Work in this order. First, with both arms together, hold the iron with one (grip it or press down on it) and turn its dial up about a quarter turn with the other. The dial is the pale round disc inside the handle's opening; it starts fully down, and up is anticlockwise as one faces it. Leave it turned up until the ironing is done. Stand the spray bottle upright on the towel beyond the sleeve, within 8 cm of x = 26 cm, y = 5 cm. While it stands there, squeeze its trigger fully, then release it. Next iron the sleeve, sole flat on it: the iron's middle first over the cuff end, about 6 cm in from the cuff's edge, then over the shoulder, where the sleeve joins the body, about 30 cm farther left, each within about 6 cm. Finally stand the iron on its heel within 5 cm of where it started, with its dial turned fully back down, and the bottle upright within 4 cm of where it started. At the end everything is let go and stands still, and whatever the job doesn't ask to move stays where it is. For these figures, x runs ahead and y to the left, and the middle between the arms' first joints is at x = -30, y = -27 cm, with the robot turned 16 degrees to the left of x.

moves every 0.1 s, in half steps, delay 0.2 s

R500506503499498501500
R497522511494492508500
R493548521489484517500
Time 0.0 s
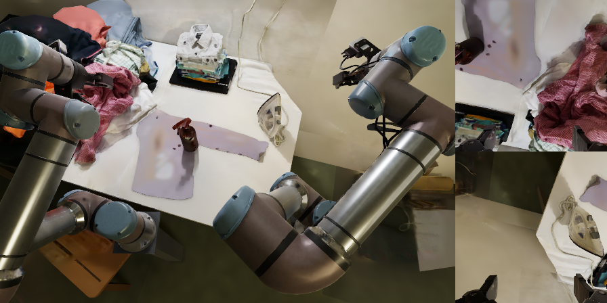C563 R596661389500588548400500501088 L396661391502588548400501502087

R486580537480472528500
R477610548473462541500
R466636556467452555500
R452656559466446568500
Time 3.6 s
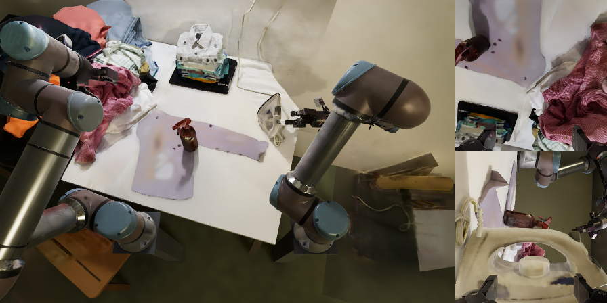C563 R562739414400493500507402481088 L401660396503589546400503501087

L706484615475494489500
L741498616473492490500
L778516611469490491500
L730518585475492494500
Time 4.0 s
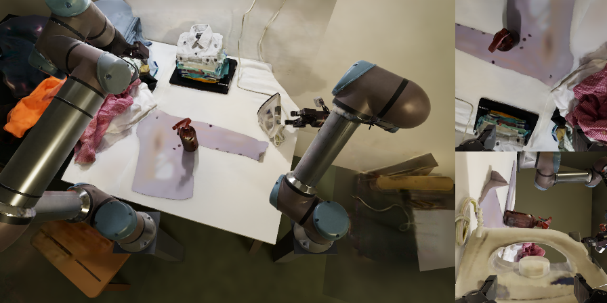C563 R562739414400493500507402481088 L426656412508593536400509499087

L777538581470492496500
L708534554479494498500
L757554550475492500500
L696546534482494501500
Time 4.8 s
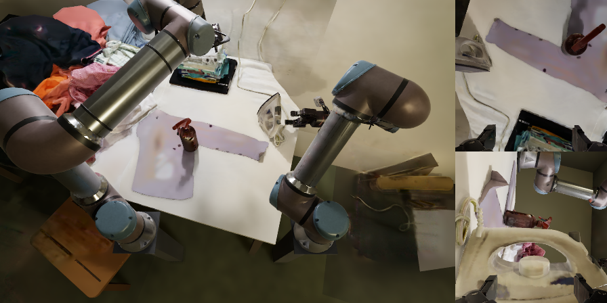C563 R562739414400493500507402481088 L482663428509598517401511490087

L726588482482490507500
L742606466480490508500
L737614452482490510500
L684592459486492508500
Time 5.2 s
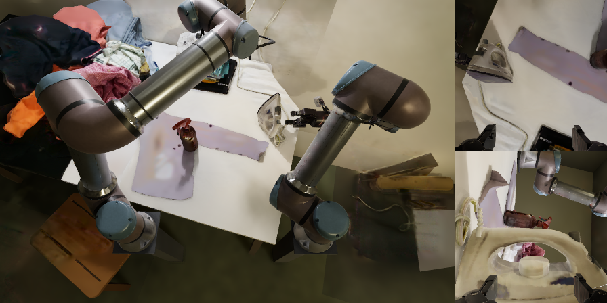C563 R562739414400493500507402481088 L511673428506599510401508485087

L676594450486492508500
L650586450489494508500
L622572456490494507500
L585552467494496506500
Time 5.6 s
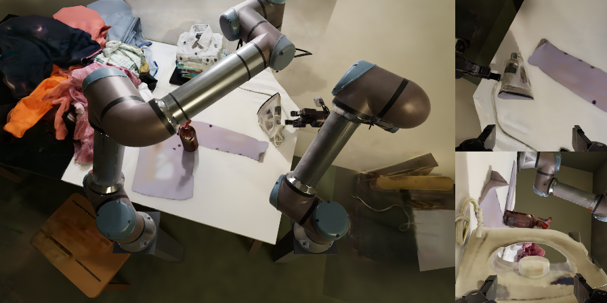C563 R562739414400493500507402481088 L535685423502600503402503481087

L552534479
L528520489
L514510494
L507506496
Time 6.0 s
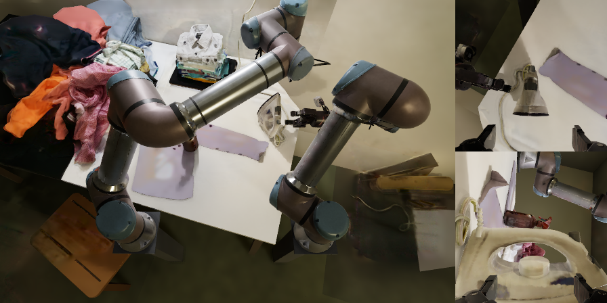C563 R562739414400493500507402481088 L547691419500600500402500479087

L504504499
hold
hold
hold
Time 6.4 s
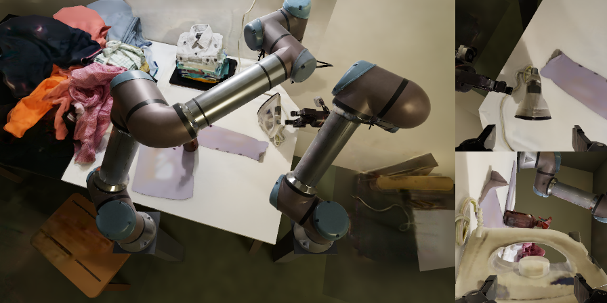C563 R562739414400493500507402481088 L548693418500600500402500479087

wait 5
L499524504
L499580510500504500500
L496632513500506500500
L493646513500506500500
L491618508
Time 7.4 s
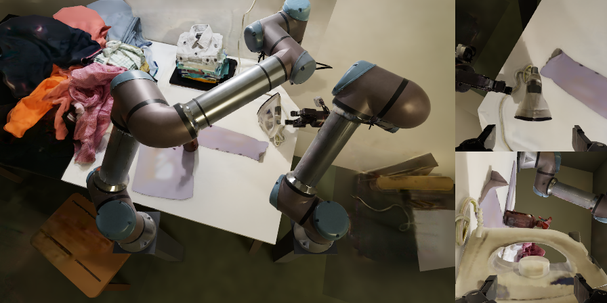C563 R562739414400493500507402481088 L548696419499600500402499480087

L493578504
L496544501
L499522501
L500510500
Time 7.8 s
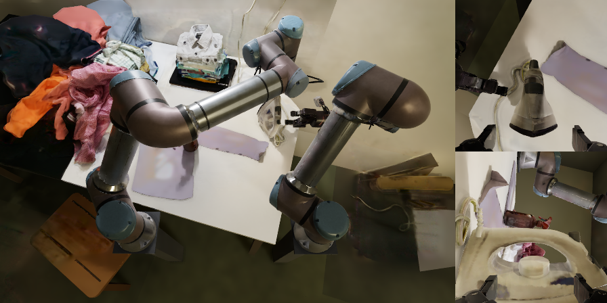C563 R562739414400493500507402481088 L547711420499600500402499482087

L500504500
hold
hold
hold
